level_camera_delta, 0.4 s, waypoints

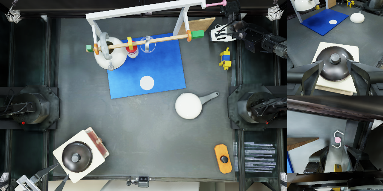R 334 853 322, -6 94 32, 99 0 16, 50. L -294 685 -225, 60 52 62, 72 1 -70, 46. Camera 870, -1 100 6, 100 1 0

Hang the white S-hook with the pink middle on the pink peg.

R500514498498501500501 L500501500500500500501
